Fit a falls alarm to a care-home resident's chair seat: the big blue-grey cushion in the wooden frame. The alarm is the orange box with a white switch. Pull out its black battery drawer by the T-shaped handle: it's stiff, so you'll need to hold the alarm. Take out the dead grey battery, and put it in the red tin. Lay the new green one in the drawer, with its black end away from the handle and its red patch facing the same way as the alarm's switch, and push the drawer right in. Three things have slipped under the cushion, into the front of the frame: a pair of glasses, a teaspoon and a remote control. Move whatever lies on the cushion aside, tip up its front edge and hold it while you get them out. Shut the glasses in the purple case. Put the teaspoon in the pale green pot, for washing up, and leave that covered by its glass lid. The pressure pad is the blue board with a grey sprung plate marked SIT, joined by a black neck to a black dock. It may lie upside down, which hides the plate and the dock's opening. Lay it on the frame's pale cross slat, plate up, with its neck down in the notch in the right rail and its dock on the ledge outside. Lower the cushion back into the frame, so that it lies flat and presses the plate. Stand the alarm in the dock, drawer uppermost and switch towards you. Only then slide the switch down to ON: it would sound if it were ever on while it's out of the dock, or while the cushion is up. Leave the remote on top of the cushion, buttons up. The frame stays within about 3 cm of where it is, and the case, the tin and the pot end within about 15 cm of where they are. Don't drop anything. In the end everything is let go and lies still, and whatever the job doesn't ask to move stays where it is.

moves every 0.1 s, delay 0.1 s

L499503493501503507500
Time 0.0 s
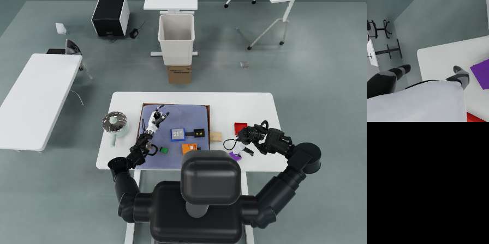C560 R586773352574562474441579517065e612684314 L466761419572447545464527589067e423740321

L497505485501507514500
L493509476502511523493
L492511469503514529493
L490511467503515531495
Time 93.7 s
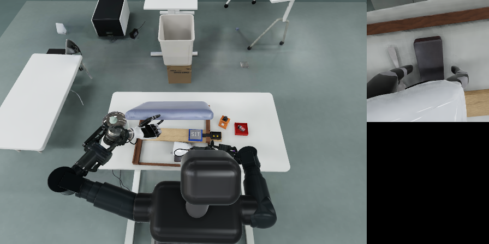C560 R490808368502599515401500515059e574729329 L464719380563475574521597514061e394690295

R500505497500500500460
R500501499500500500463e497495503
R501501499500500500463e497495503
R500501500500500499463
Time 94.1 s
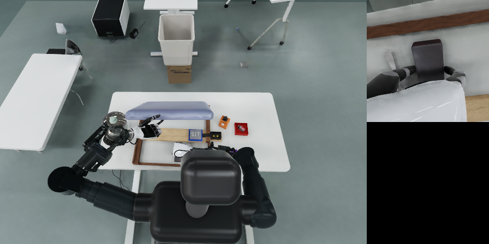C560 R490810368501599515401499515042e572730329 L464719380563475574521597514061e394690295

hold
hold
hold
hold
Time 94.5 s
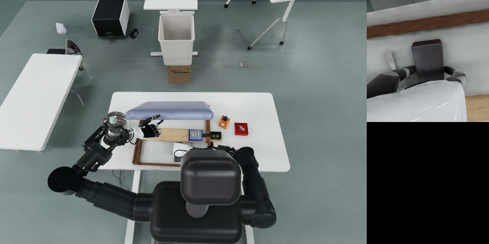C560 R489810368502599515401499515042e572729329 L464719380563475574521597514061e394690295

R502485500
R502470500
R526469508501506502490
R550480513500511502490
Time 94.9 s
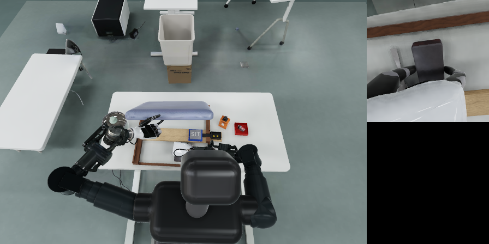C560 R491803367502599514401499516042e577725330 L464719380563475574521597514061e394690295

R568489515499514501490
R570490515499515501490
R571491514498516501490
R571491514498516502490
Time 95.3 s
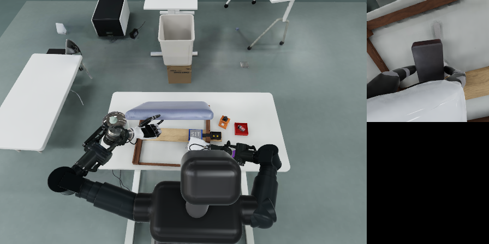C560 R515798372502599513406497534042e595718326 L464719380563475574521597514061e394690295

R571490513499516502490
R571490513499516501490
R571491513498516501490
R570492513499516501490
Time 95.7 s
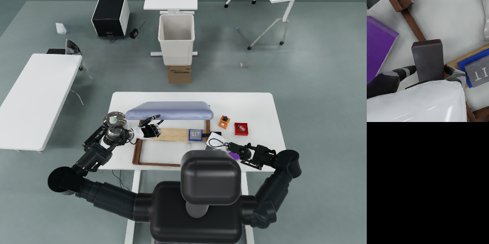C560 R543794377502599510415496553042e610713317 L464719380563475574521597514061e394690295

R570497512499518500490
R570502511499519499490
R568508510499520498490
R567512510499522497490
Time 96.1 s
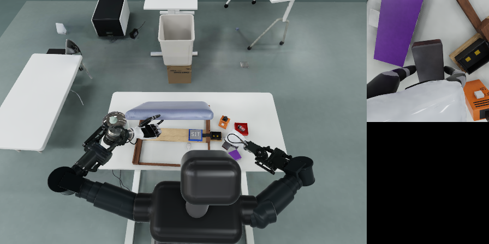C560 R571794381504600507431498572042e618709309 L464719380563475574521597514061e394690295

R566516509499522496490
R566518508498523496490
R551520506498518497490
R535521504499512498490
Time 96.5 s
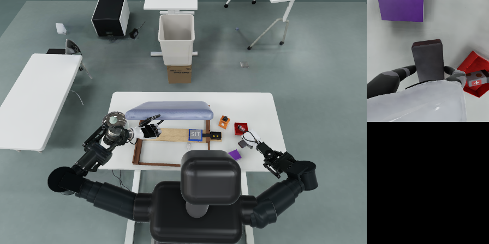C560 R600802385512599502459503591042e620712306 L464719380563475574521597514061e394690295

R514522502500506499490
R502522501
R497513500
R498505499
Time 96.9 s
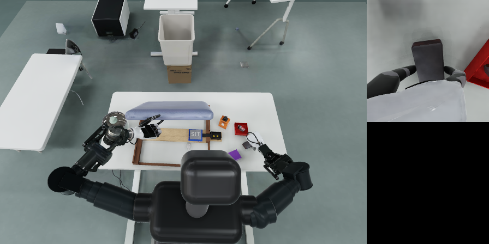C560 R604809386513599501464503593042e618717307 L464719380563475574521597514061e394690295

hold
hold
R499500500500500501528
R499500500500500501528
R500500500500500500518
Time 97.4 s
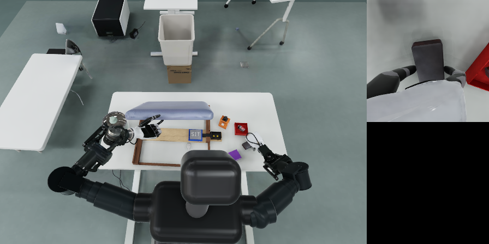C560 R604809385513599501464503593049e618717307 L464719380563475574521597514061e394690295

R500500501500500500506
hold
hold
hold
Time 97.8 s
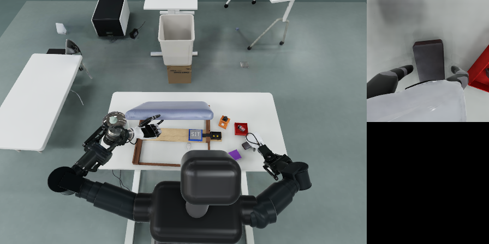C560 R604809385513599501464504593059e618716307 L464719380563475574521597514061e394690295

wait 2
R499488500
R498477500
R489474498500496500496
R478476496500492500500
R457487492500485501488
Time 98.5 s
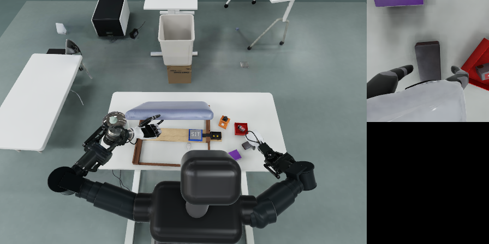C560 R600802385512599501460504592059e620712306 L464719380563475574521597514061e394690295

R442496489500479501488
R433501487499476502483
R432500488499476502488
R432501487498477502489
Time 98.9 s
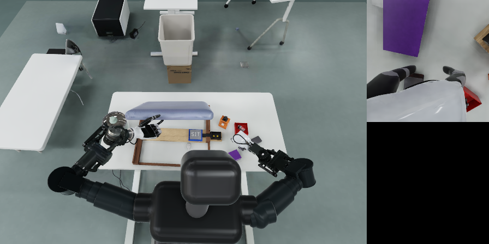C560 R577800380510599504435504576038e618711309 L464719380563475574521597514061e394690295

R432502487498478502493
R432503486498479502500
R432504485497480502500
R432504485497480502500
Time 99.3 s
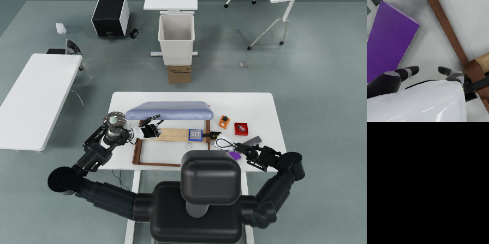C560 R549801374506600503415504552028e610714317 L464719380563475574521597514061e394690295

R431504485498480502500
R431505485498481502500
R431504484497481502500
R436506485497482502500
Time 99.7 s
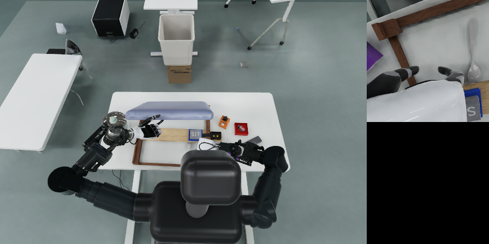C560 R522803368503600500404503527028e597719325 L464719380563475574521597514061e394690295

R442507486498484502500
R463514491499491501500
R482520495499496501500
R496515496
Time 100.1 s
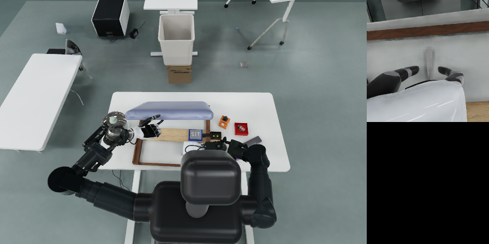C560 R503808365501600498400501509028e582725329 L464719380563475574521597514061e394690295

R499507497
R500502499
hold
hold
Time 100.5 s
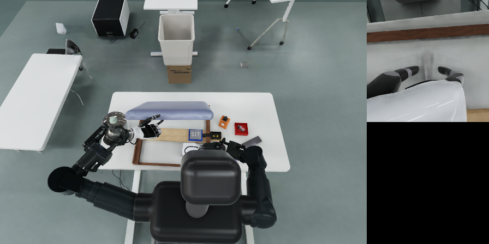C560 R503810364501600497400501509028e580727329 L464719380563475574521597514061e394690295

hold
R500502499
R500502499
R501503499
R501503500
R501503500
R500502500
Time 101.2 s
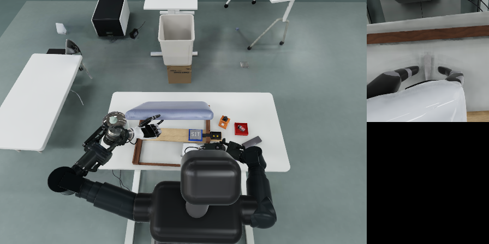C560 R503811364501600497400501509028e580728329 L464719380563475574521597514061e394690295

R500503499
R500503500
R500503500
R500503500
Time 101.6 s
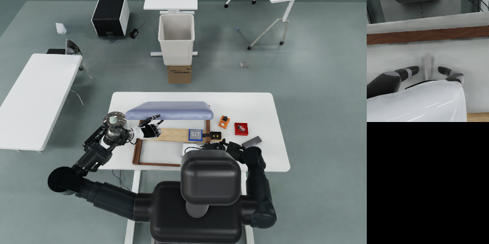C560 R503812364501600497400501509028e579728328 L464719380563475574521597514061e394690295

R500502500
R501502500
R500502500e502506497
R500503499e502507496
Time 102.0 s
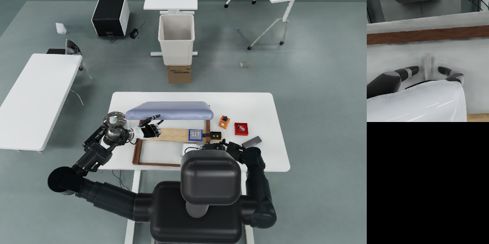C560 R503812364501600498400501509028e579729328 L464719380563475574521597514061e394690295

R502506498
R501504499
R500500500
hold
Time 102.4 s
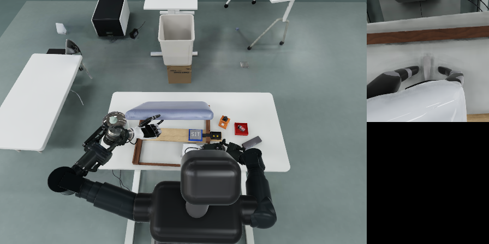C560 R503812364500600498400501508028e579730327 L464719380563475574521597514061e394690295

R501500500
hold
hold
hold
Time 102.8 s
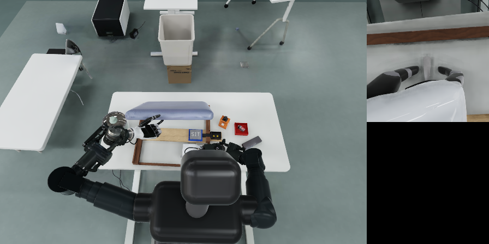C560 R503812364501600497400501509028e579730327 L464719380563475574521597514061e394690295

hold
R500501500
R500502500500500500491
R500502500500500500491
R500502499500500500492
R499503499500500500495
R499502499500500500487
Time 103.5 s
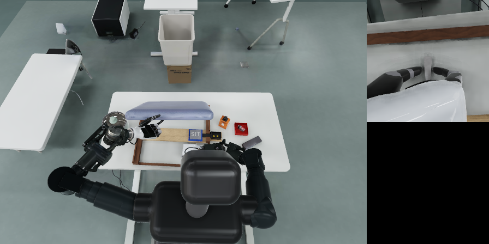C560 R503813364501600497400501509015e579731327 L464719380563475574521597514061e394690295

R500502499500499500489
hold
hold
hold
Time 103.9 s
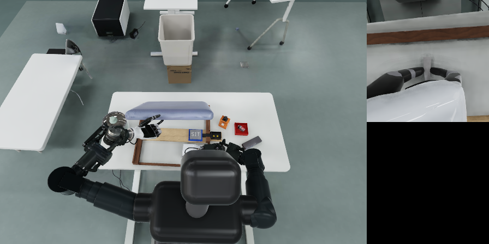C560 R503813364501600498400501509009e579730327 L464719380563475574521597514061e394690295

hold
R500485500
R501470500
R522463507501505501496
R543466511501509501496
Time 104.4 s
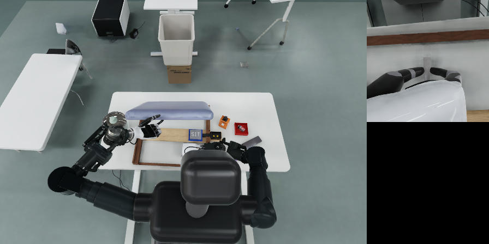C560 R504806363501600497400501509009e584726328 L464719380563475574521597514061e394690295

R558469515501511500496
R562469515501512499496
R563470515501512499496 L500507493499500501500
R563469515501512500496 L499513487
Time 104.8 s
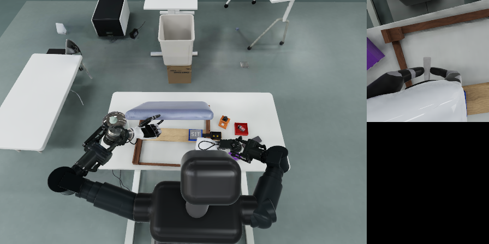C560 R528793367501600497403501525009e604714322 L464719379563476574521597514061e394690294

R562469514501512500496 L499524478498501502500
R562469513501512500496 L499532472497501503500
R549475511501510500496 L499536471496501503500
R538480509501508500496 L499536473496501503500
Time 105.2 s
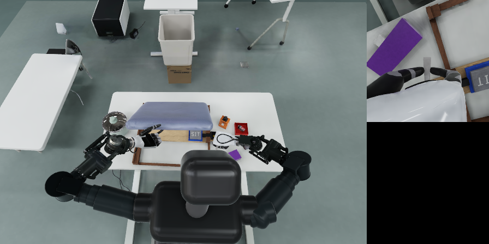C560 R549783371500600496407501538009e615706314 L464729370565480574518598511062e392691290

R518488505501504500496 L500538474496501503500
R506495503 L501539475496501503500
R499497501 L500540477496501503500
R500498501 L500540479496502503500
